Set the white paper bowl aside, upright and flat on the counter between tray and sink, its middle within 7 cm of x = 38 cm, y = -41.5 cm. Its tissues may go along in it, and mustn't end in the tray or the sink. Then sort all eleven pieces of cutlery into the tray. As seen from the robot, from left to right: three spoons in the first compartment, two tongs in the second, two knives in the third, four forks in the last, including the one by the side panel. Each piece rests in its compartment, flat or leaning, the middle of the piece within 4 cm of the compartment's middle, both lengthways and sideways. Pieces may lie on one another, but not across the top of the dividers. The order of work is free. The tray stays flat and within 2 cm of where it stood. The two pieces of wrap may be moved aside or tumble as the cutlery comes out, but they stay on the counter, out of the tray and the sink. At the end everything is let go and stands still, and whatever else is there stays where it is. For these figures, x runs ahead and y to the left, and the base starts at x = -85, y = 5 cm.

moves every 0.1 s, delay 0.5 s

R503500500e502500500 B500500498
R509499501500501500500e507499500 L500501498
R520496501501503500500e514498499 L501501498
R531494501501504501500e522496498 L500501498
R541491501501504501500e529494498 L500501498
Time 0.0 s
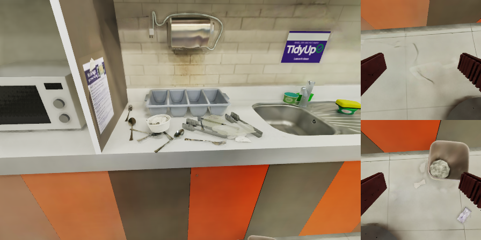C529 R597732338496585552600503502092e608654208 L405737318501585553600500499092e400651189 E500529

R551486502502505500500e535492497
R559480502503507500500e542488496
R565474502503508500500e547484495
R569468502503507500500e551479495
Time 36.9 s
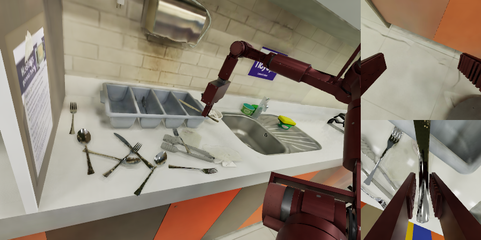C530 R553590428497600503563500578015e618505363 L377735223462585537570500572092e467648131 E451540

R465535519500514500490
R482543509500507500490
R497547502
R500539499499500499490
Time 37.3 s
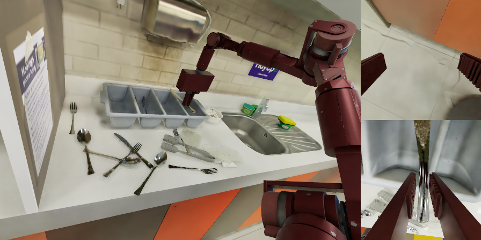C530 R530591442497600507587499549015e595505371 L377735223462585537570500572092e467648131 E451540

R501532499e493510505
R501524500
R501517500
R500508500
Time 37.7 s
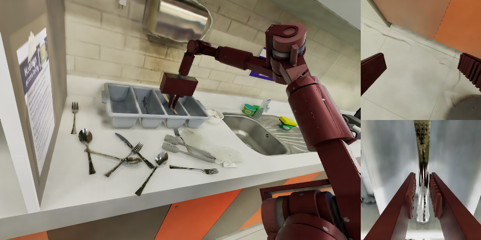C530 R520608447497600507592500538015e582511376 L377735223462585537570500572092e467648131 E451540

hold
hold
hold
R501500500500500500514
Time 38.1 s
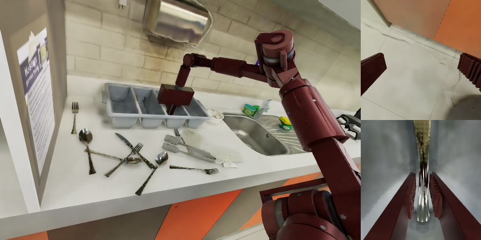C530 R521618447498600507593499538015e580514378 L377735223462585537570500572092e467648131 E451540

R501499500500500500514
R500490500500500500505
R500482500
R500470500
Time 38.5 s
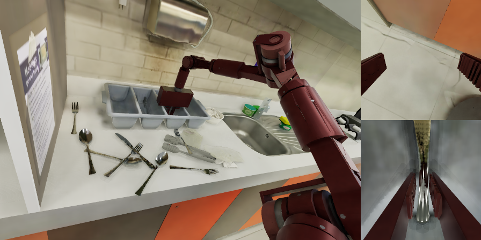C530 R521619447498600506592499538015e580515378 L377735223462585537570500572092e467648131 E451540

R500461500
R502454493501500501500
R505450486
R513466468502501501500
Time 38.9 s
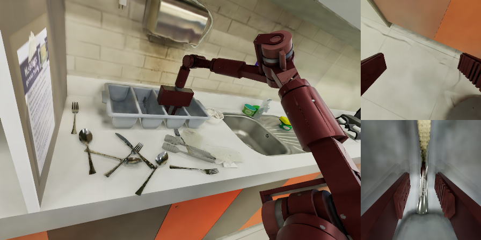C530 R521617447499600506593499538030e581514378 L377735223462585537570500572092e467648131 E451540

R520485453502502501500
R522498450502502501500
R521506451502502501500
R518512458502501501500
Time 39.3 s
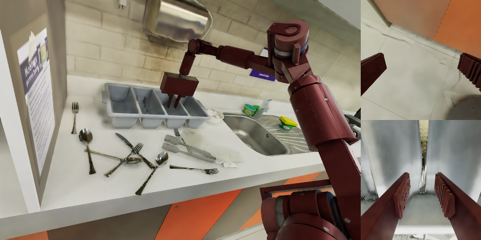C530 R521599445497600507593500538030e584507374 L377735223462585537570500572092e467648131 E451540

R515516464502501501500
R511516471
R509515478501501500500
R507511484
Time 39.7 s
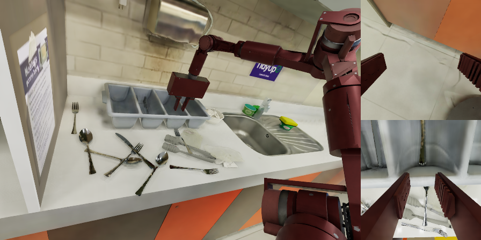C530 R530595422497599510594499535030e602496364 L377735224462585537570500572092e467648131 E451540

R505508488
R503504494
hold
hold
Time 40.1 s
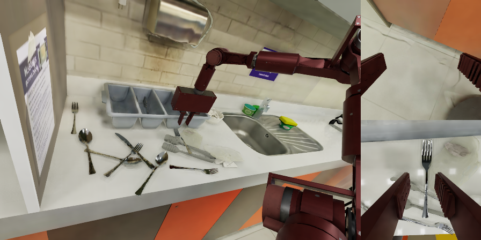C531 R536601410496599513594499533030e611494358 L377735223462585537570500572092e467648131 E451540

hold
R504501493
R507503485498500499500
R511504476496501499500
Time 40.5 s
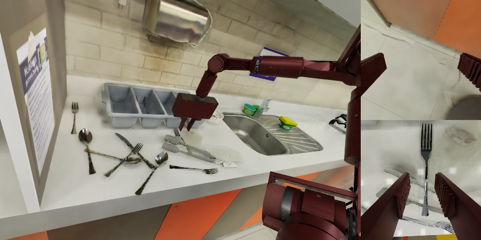C531 R537604406497599512594499533030e614494357 L377735224462585537570500572092e467648131 E451540

R514505471495501499500
R513515475496501499500
R510524481497501499500
R505525490
R501524498
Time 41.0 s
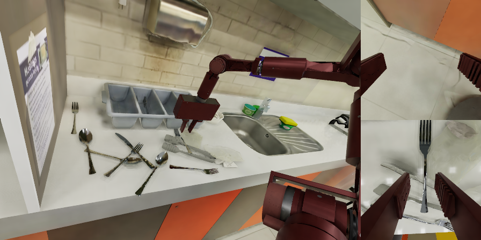C531 R540605401498599510595499532030e616494356 L377735223462585537570500572092e467648131 E451540

R501517500
R501511499
R500506500
hold
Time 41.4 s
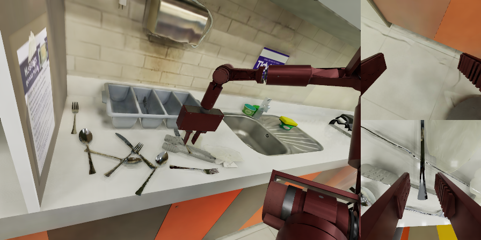C531 R544611393499600506595499531030e619495355 L377735224462585537570500572092e467648131 E451540

hold
hold
hold
R500500500500500500471
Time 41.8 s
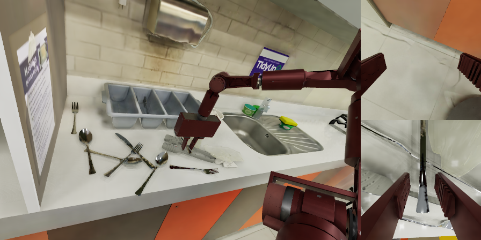C531 R544618393499600505595499531030e618496358 L377735224462585537570500572092e467648131 E451540

R500500500500500500471
R500500500500500500489
R500500500500500500489
R500500500500500500489
hold
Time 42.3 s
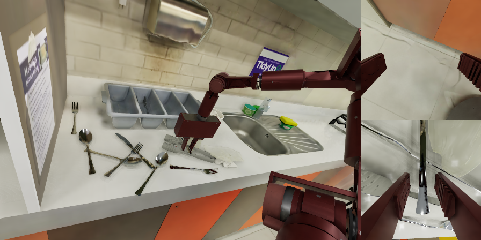C531 R544618392499600505595499531013e618496358 L377735224462585537570500572092e467648131 E451540

R502493494
R504486487
R507477481
R509469477
R515458487501499500490
R520450497
R515459522501498501490
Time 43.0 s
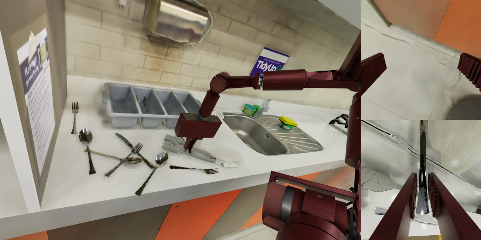C531 R546615390499600505595499531012e621495355 L377735224462585537570500572092e467648131 E451540

R510471545502498501490
R504484554
R499493557501499501490
R499500558
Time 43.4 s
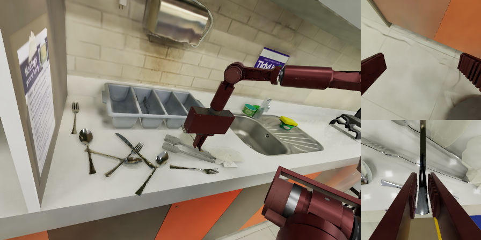C531 R553599384500600506595498532012e629493347 L377735224462585537570500572092e467648131 E451540

R497502558500499500490
R497502558
R497502559501499500490
R496505558
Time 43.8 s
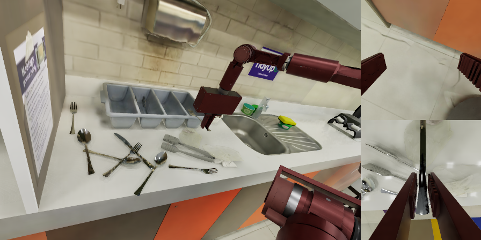C531 R554590406498600508594499535012e627495349 L377735224462585537570500572092e467648131 E451540

R496507557
R497523545500500500490
R498538532
R499543516
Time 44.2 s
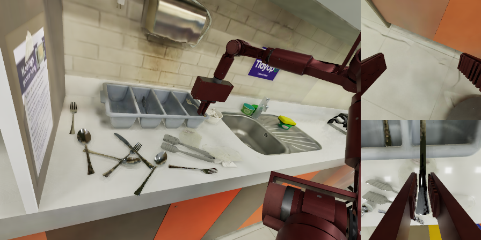C530 R552590432497600509593499537012e616499361 L377735223462585537570500572092e467648131 E451540

R501545503
R501537499
R500530500
R500522500
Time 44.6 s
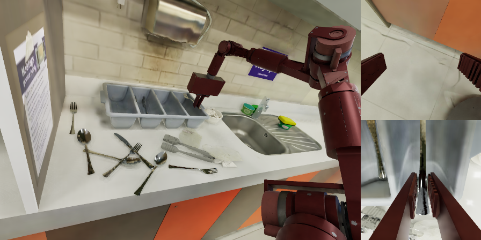C530 R550598452497600509593499538012e605506370 L377735223462585537570500572092e467648131 E451540

R501516500
R500508500
R500502499
hold
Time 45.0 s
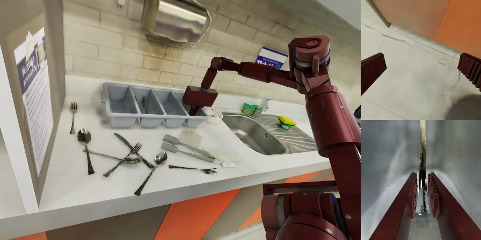C530 R550614453497600509593499537012e602511375 L377735223462585537570500572092e467648131 E451540

hold
hold
hold
R500499500500499500517
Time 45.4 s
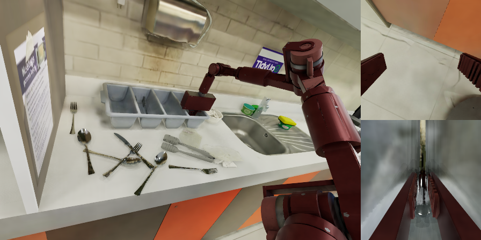C530 R550619453497599510593499537012e602513376 L377735223462585537570500572092e467648131 E451540

R500499500500499500517
R500489500500500500506
R500480501
R499467501
R499456499
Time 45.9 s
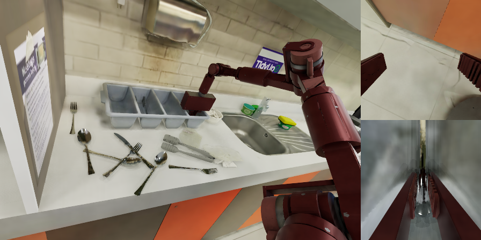C530 R551619453497600509593499538022e602513375 L377735223462585537570500572092e467648131 E451540

R499455482501492500500
R499458465501484500500
R500475451501478501500
R500492442501475501500
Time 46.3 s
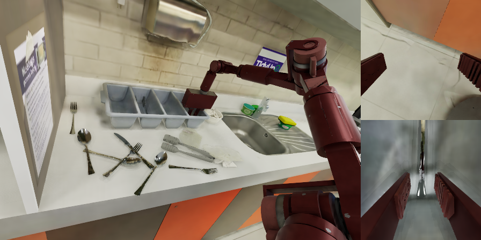C530 R551611452497600509593499538029e604510373 L377735223462585537570500572092e467648131 E451540

R500502439500474501500
R500506440501474501500
R500508439501474501500
R500508440500474501500
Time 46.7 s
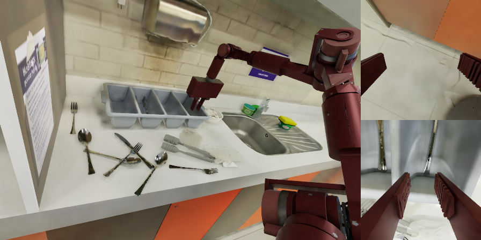C530 R550595439495599509582499557029e613504366 L377735223462585537570500572092e467648131 E451540

R500509440500474501500
R499509440500474501500
R499508446500477501500
R500507452500479501500
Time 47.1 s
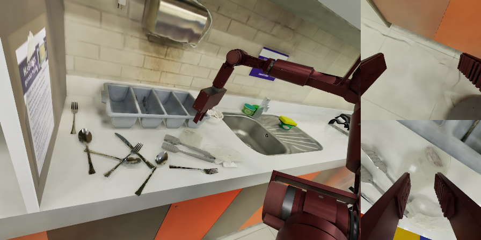C531 R551597412491599507553499585029e630505357 L377735224462585537570500572092e467648131 E451540

R500506460500482501500
R500505467500486501500
R500503476500490501500e507503495
R499502483500492500500e504500496
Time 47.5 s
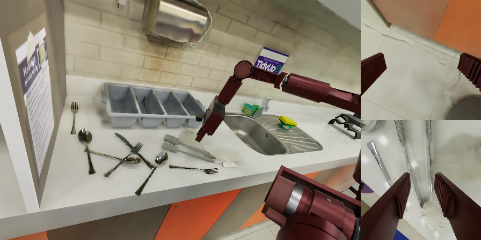C531 R551601386488599502518500598029e642511351 L377735224462585537570500572092e467648131 E451540

R500501491500496500500
R500501498
hold
hold
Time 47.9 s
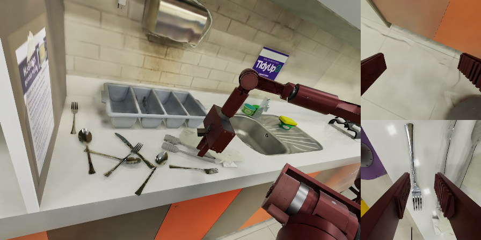C531 R552604372487599499497500600029e648515349 L377735224462585537570500572092e467648131 E451540

hold
R502508500
R503517499
R503526499
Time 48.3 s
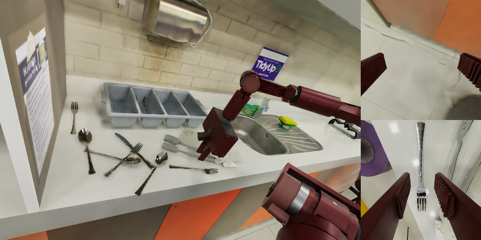C531 R552604369487599499492500600029e649516348 L377735224462585537570500572092e467648131 E451540

R503532499
R502529499
R502525499
R501518499
R500512500
R500506500
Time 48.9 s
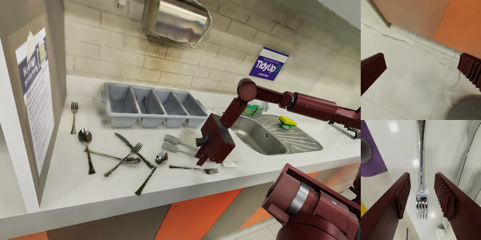C531 R553612369487599499492500600029e649518349 L377735224462585537570500572092e467648131 E451540

hold
hold
hold
R500500500501499500471
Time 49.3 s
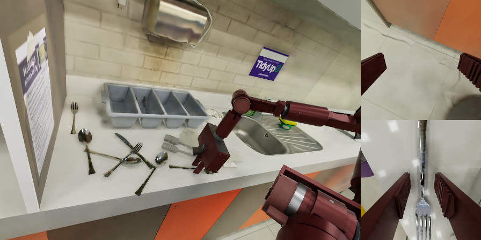C531 R553622369487599499492500600029e649521352 L377735224462585537570500572092e467648131 E451540

R500500500500499500471
R500501500500500500494
hold
hold
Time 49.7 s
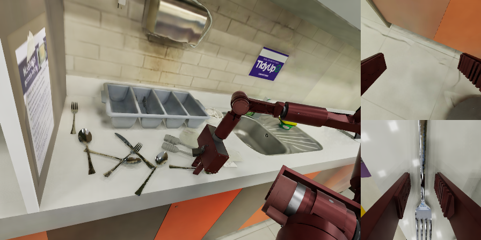C531 R553622369487599499492500600029e649521352 L377735224462585537570500572092e467648131 E451540

hold
R500490500
R500480500
R499470507500503500497
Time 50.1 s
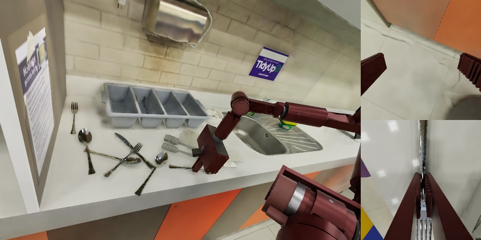C531 R553623369487599499491500600004e649521352 L377735224462585537570500572092e467648131 E451540

R499462514500505500497
R498461529500510500497
R498463542500515500497
R498467548501518500497
R498471550500519500497
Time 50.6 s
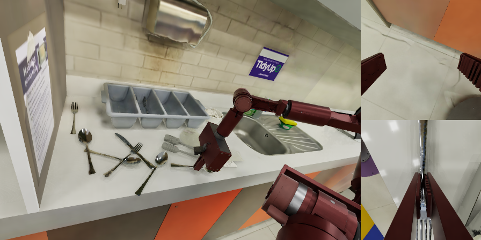C531 R554616370487599499493500600004e649519350 L377735224462585537570500572092e467648131 E451540

R497477554500520500497
R497483557500521500497
R498490558500521500497
R498495559500522500497
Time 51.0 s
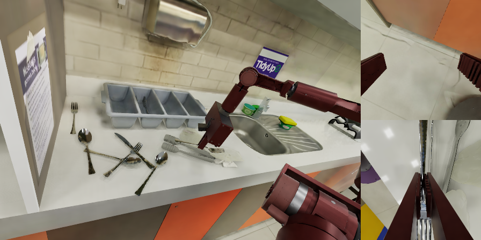C531 R552599386487599502514500599004e644512350 L377735224462585537570500572092e467648131 E451540

R497498559500522500497
R497501559500521500497
R498502559500522499497
R498502559500522499497
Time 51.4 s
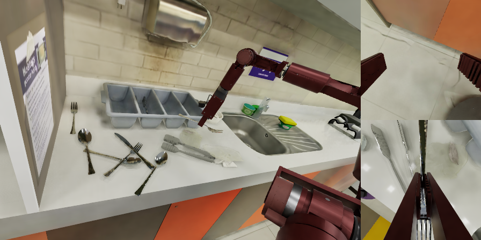C531 R551591411488599506545500590004e633505354 L377735224462585537570500572092e467648131 E451540

R497504559501521500497
R497507560501522500497
R498522547500518499497
R498536537500514499497
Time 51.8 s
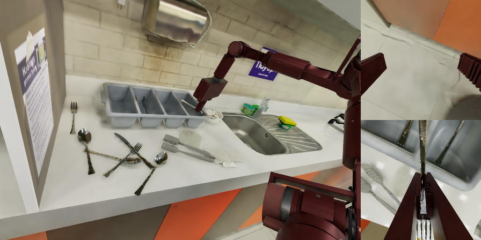C530 R550590437490599510572500569004e617503363 L377735223462585537570500572092e467648131 E451540

R499543519500507500497
R501546503
R501539499
R501531500
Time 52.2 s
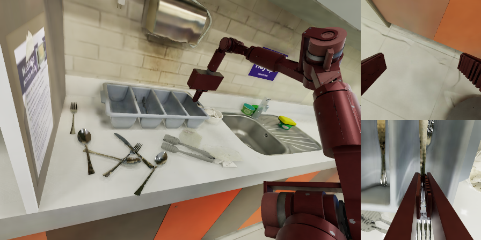C530 R548593462494599514590499543004e601508373 L377735223462585537570500572092e467648131 E451540

R500522500
R501517500
R501509500
R500502499
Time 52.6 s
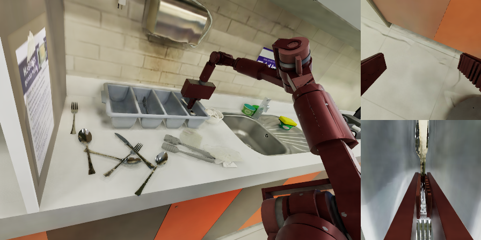C530 R547611466495599515593499538004e595515378 L377735223462585537570500572092e467648131 E451540

hold
hold
hold
hold
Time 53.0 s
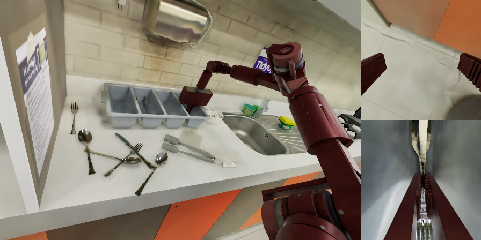C530 R547618466495599514592499538004e595518379 L377735223462585537570500572092e467648131 E451540

R500500500500500500525
R500499500500500500525
R500489500500500500509
R500480500
R500467501
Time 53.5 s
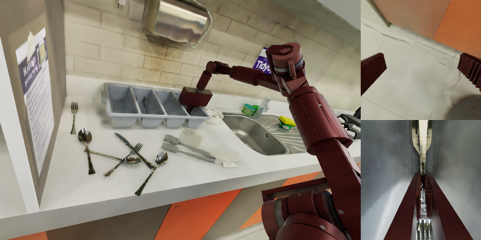C530 R547618466495599514593499538004e595518379 L377735223462585537570500572092e467648131 E451540

R500457501
R492455487500498500500
R485456473499495500500
R478470459499493499500
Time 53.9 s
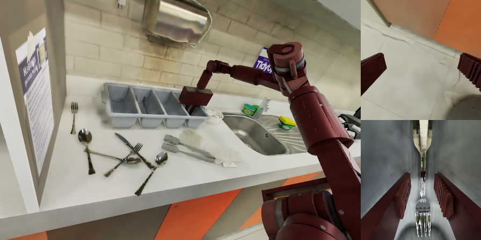C530 R547615465494599514593500538028e595516378 L377735223462585537570500572092e467648131 E451540

R473485449499492499500
R471494445499491500500
R472497446499491500500
R472499446499491499500
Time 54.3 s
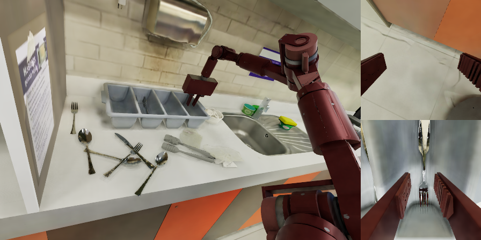C530 R544596460494599513591500541028e597509374 L377735223462585537570500572092e467648131 E451540

R471499446499491499500
R471500445499491499500
R472502446499491499500
R472506446499491499500
